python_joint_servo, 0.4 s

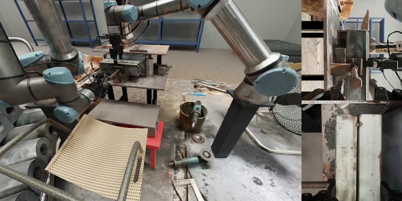R joints 151 -42 52 -100 -90 163, 279 220 124, 0 0 -100, 98 -22 0, 78. L joints -64 -65 142 -77 -51 -90, 82 251 79, 98 -21 1, -1 -1 100, 49. Camera -557 5 368, 83 -1 -56, -1 -100 0
right.servo_j([2.627, -0.732, 0.904, -1.742, -1.564, 2.849])
right.gripper.move(0.078)
left.servo_j([-1.109, -1.139, 2.482, -1.336, -0.895, -1.569])
left.gripper.move(0.049)

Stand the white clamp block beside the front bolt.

right.servo_j([2.628, -0.725, 0.921, -1.762, -1.565, 2.850])
right.gripper.move(0.038)
left.gripper.move(0.050)
